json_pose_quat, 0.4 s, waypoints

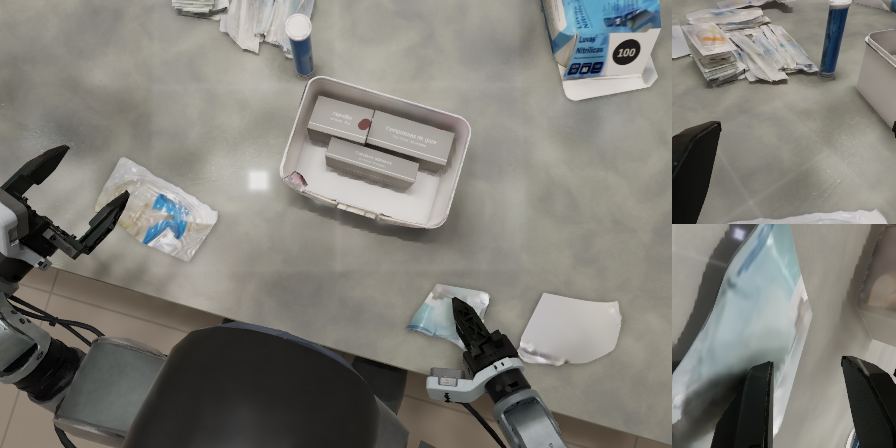R 142 -181 28, 59 54 -60, 45 40 80, 30. L 158 288 172, 91 -32 -25, -32 -95 3, 82. Camera 157 4 695, 7 2 -100, 31 -95 0
{"right": {"position": [0.142, -0.181, 0.028], "rotation": [0.178, 0.363, 0.817, 0.411], "gripper": 0.030}, "left": {"position": [0.158, 0.288, 0.172], "rotation": [0.112, 0.783, -0.119, 0.600], "gripper": 0.082}}

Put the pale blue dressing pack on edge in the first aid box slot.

{"right": {"position": [0.120, -0.182, 0.022], "rotation": [0.171, 0.366, 0.824, 0.399]}}
